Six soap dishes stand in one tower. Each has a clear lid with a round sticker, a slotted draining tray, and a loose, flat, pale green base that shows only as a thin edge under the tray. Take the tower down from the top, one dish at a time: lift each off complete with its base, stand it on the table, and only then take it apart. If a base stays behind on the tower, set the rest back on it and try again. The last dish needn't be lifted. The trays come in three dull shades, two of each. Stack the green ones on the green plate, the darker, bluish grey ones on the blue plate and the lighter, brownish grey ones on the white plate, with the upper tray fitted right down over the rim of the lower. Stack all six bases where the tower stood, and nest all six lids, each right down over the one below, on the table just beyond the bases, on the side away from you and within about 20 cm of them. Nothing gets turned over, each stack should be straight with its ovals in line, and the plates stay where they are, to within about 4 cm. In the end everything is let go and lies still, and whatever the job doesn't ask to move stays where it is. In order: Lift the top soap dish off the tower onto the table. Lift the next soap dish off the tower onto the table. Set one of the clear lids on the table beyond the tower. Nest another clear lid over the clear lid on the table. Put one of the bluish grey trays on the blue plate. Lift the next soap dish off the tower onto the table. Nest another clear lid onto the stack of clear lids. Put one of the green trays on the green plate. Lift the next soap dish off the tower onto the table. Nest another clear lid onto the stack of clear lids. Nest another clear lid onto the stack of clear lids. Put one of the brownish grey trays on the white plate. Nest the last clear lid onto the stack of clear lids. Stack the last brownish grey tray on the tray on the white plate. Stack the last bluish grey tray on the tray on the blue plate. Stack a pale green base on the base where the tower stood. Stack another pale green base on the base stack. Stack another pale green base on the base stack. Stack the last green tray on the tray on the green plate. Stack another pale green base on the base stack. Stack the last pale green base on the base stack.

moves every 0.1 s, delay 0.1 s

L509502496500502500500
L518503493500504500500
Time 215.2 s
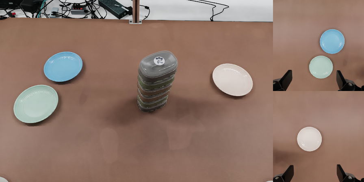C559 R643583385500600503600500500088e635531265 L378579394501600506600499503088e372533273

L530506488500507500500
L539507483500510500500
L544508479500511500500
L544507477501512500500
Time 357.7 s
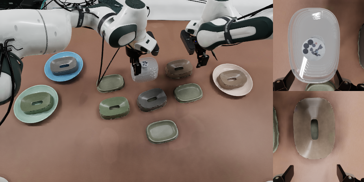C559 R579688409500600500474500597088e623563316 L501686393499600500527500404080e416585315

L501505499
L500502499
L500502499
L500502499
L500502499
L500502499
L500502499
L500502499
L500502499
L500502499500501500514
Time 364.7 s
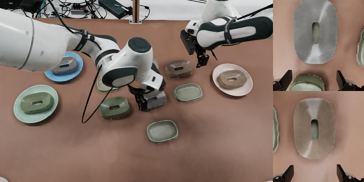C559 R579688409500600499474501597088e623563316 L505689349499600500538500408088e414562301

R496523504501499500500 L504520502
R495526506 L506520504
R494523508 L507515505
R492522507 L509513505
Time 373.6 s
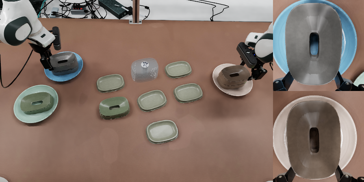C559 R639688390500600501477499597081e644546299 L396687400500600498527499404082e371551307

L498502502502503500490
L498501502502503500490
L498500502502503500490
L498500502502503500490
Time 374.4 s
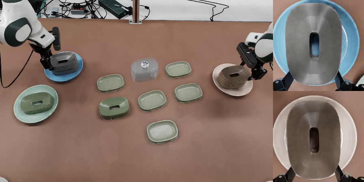C559 R639688390500600500477500597081e644546299 L396688401500600500525500403082e371552308

L499500498
hold
hold
hold
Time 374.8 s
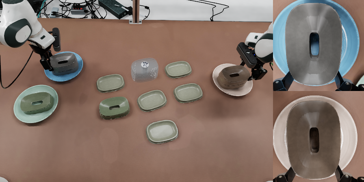C559 R639688390500600500477500597081e644546300 L396688401500600500524500403082e371552308

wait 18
R500504500 L499502500
R500506500 L499504500
R500506500 L499504500
R500505501 L499503501
R500503501 L500503502
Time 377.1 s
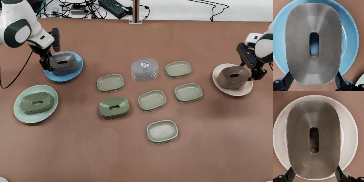C559 R639689390500600500477500597081e644546300 L395688400500600500524500403082e371551307

R500502502 L501502502
R500502502 L501502502
R500502502 L501502502
R500505502 L501505502
R500507502 L501508502
R500509502 L501510502
R500509502 L501510502
R500509502 L502509503
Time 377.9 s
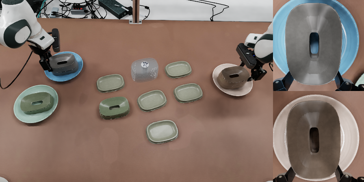C559 R639689390500600499477501597081e644547300 L395689400500600500524500403082e371551308

R500509502 L502508503
R500508502 L502507504
R500505502 L502507504
R500504501 L502507504
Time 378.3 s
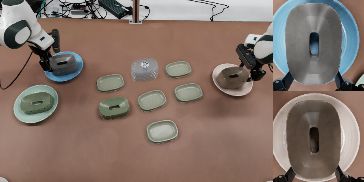C559 R639690390500600500478500597081e644547301 L395689400500600500524500403082e371552308

R500504501 L502506503
R500504501 L502506503
R500504501 L502506503
R500504501500499500514 L502506503500499500514
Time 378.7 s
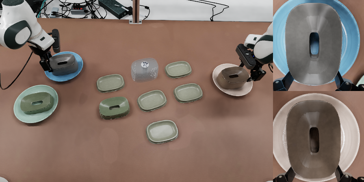C559 R639690390500600500478500597081e644547301 L395689400500600500524500403082e371552308

R500504501500499500507 L502506503500499500506
R500504501500499500507 L502506502500500500506
R500503501 L502505502
L501502503
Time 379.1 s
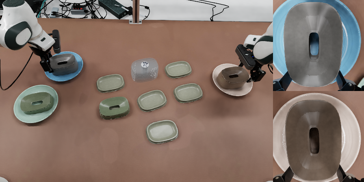C559 R639692390499600499478500597088e644548302 L395691400500600500525500403088e371552308

R502497501 L500497504
R502495501 L500494504
R502495500 L500494502
R502496498 L500495499
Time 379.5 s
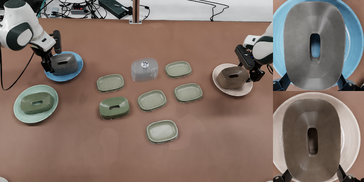C559 R639692391499600500477500597088e644548302 L396692401500600501524501403088e371553310

R502496497 L499497497
R502496497 L498498496
R501496497 L498498496
R501497497 L498498496
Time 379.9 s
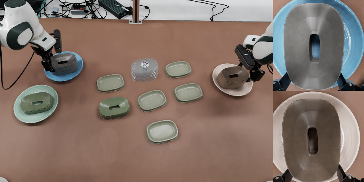C559 R639692391499600500477500597088e644548302 L396691402500600501524501403088e371553309

R509492497 L492494494
R517488498 L486490492
R517477497 L483479491
R514467496 L484470490
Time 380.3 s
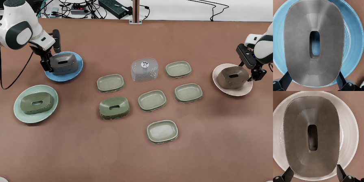C559 R641690391500600500476500597088e644548301 L394690401499600500525501403088e371553309

R494467492 L487466489
R474471488 L491465488
R458482484 L497476487499501497500
R450491479 L501487488499501496500
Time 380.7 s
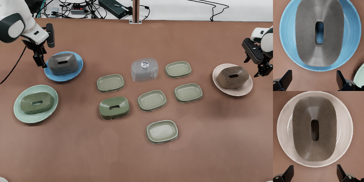C559 R642681392502600501474500597088e644544297 L389681402496600501525502403088e370549304

R448498477499502502500 L504497488499501496500
R449500477499503502500 L505502490499501495500
R450500478499503502500 L505503491499501495500
R451500480500504502500 L505502492499501495500
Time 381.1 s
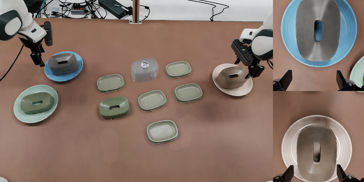C559 R628680387502600500472501596088e640542294 L389679400497600501525501403088e370547302

R452500481500504502500 L503501494500501497500
R452500481501504502500 L501500497
R452501481501503502500 L501498499
R452503482501503502500 L502498500
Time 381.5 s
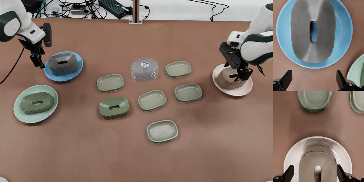C559 R615680383502600499471501596088e636541293 L389680399500600499525499403088e369547302

R453506482501503502500 L501498501
R454510483501503502500
R458516484501503502500
R462521486501503501500
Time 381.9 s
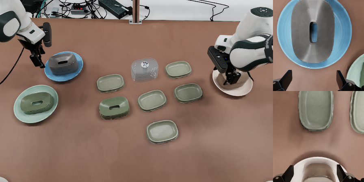C559 R601681378501600499470501595088e632541292 L390679398500600500524500403088e369546301

R471522490501503501500
R476524494500503501500
R480524496500503501500
R482523498500503501500
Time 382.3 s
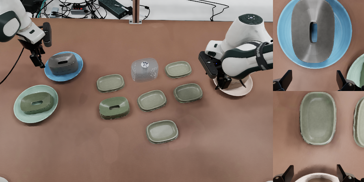C559 R593685374501600500470501595088e630542293 L390679399500600500524500403088e369546301

R483521500501503501500
R485517501501503501500
R487515502501503501500
R488514502500503501500
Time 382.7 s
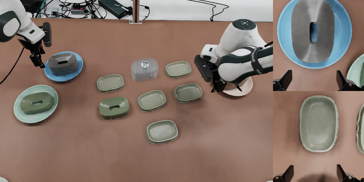C559 R590689373501600500470501595088e629543296 L390679399500600500524500403088e369546301

R488514502500503501500
R488514503501503501500
R487515503501503501500
R489513504501504501500
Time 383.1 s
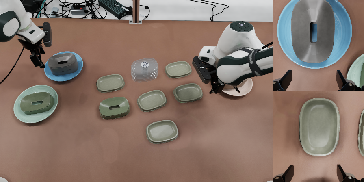C559 R588690372501600499469501595088e628544297 L390679399500600500525500403088e369546301

R491512504500504501500
R493510505500504501500
R494509506501503501500
R494509506501503501500
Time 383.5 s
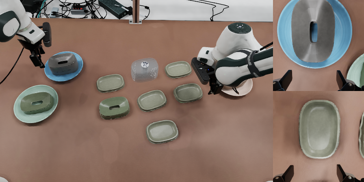C559 R587691372501600499470501595088e628544297 L389679399500600500525500403088e369546301

R493509505501503501500
R494508504
R495507503
R497504502
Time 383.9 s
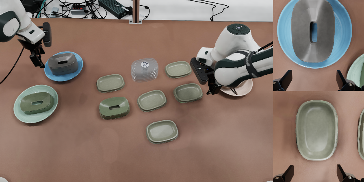C559 R586693373500600500472500596088e627545299 L390679398500600500525500403088e369546301

hold
R501498501
R501497500
R501497499
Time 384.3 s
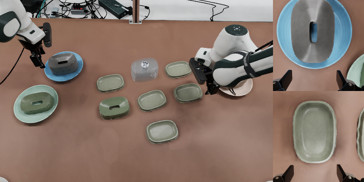C559 R585694373500600500472500596088e627546300 L390679398500600500524500403088e369546301

R502497498
R502498498
R502498498
R502498498
R502498498
R502498498
R502498498
R502498498
R502498498
R502498498
R502498498
R501499498
R501499498
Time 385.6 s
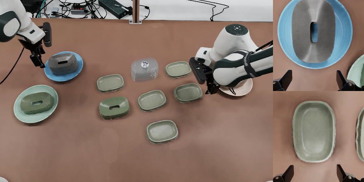C559 R585693374500600501472499596088e627546300 L390679399500600500525500403088e369546301

hold
hold
hold
hold
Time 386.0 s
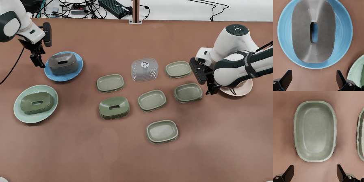C559 R586693373500600501472499596088e627546299 L390679399500600500525500403088e369546301

hold
L509498502500500500460
L517495504500500500460
L529492508499500500460
L537491510499500500460
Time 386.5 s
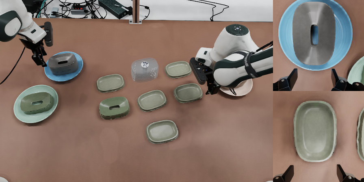C559 R586693373500600501472499596088e627546299 L392679400500600501524501403063e370547302

L543492511499500500467
L544495512499499500476
L531498508499499500491
L526501508
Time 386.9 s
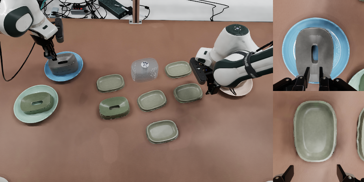C559 R586693373500600501472499596088e627546299 L405676403500600501523501403022e374548304

L521502508
L520502507
L514501506
L513502505
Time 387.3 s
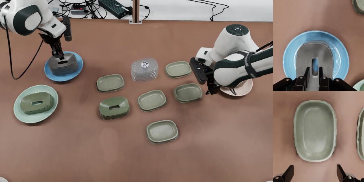C559 R586693373500600501472500596088e627546299 L412677405501600501524501403022e376550306

L511502504
L510502503
L509502503
L506501502
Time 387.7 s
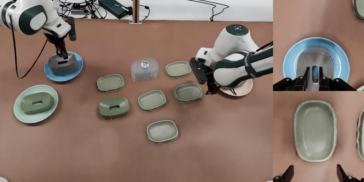C559 R586693373500600500472500596088e627546299 L416677406501600501524501403022e378552308

L503503501
L500505500
L499507500
L499506500
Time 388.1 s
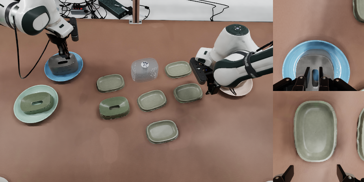C559 R586693373500600500472500596088e627546299 L418679407501600501524500403022e378553309

L499504501
L499501501
hold
L499499501
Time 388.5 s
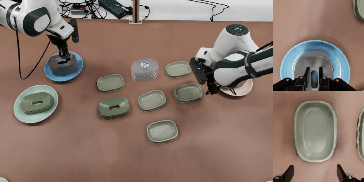C559 R586693373500600500472500596088e627546299 L417680406501600500524500403022e378554310

hold
hold
hold
L499503500
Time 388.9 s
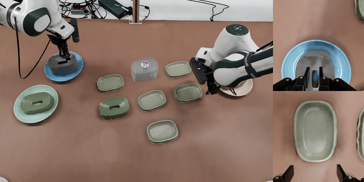C559 R586693373500600500472500596088e627546299 L417680407500600501524501403022e378554310

L499506500
L499510500
L499513500
L499511501
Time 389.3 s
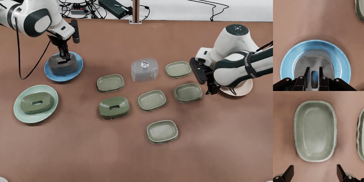C559 R586693373500600500472500596088e627546299 L417681406500600500524500403022e378555310

L500512502
L500512503
L499513504
L499513503
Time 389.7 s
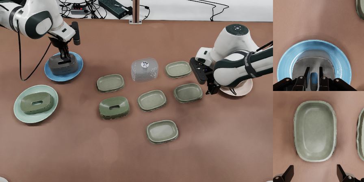C559 R586693373500600500472500596088e627546299 L417684406499600499524500403022e378556311

L500516503
L500519503
L500522503
L500522502
L500525502
L500528502
L500528502
L500528502
L500500500500500500500
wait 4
L500492499500500500540
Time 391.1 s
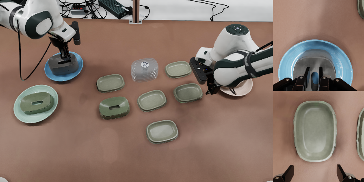C559 R586693373500600500472500596088e627546299 L417684407499600500524501403022e378556311

L499482499500500500540
L488478496500500500540
L477475491499500500540
L464478485499500499540
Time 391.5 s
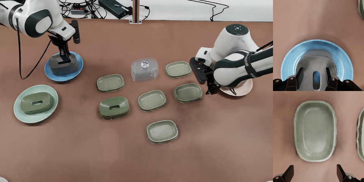C559 R586693373500600500472500596088e627546299 L417682408499600501525501403055e378555311

L455482480499501499527
L452490475499502498515
L456494473499502498500
L468496475499502497500
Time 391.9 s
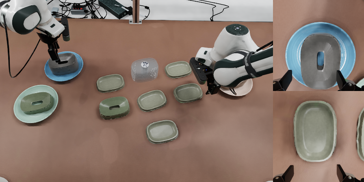C559 R586693373500600500472500596088e627546299 L404678406497600500525501403088e374552308

L476498478500502497500
L482498481500502497500
L485498484501502497500
L486497485501502496500
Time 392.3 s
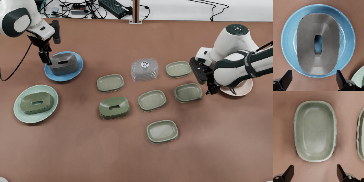C559 R586693373500600500472500596088e627546299 L396680403497600499525499403088e371550306

L489496487501501497500
L489495488501501497500
L490495488501501497500
L490495488501502497500
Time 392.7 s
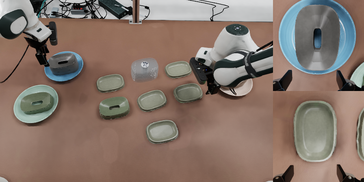C559 R586693373500600500472500596088e627546299 L393681402497600498526499403088e370549305

L489496488501502497500
L490495488502502497500
L492494489502501497500
L495494489502501497500
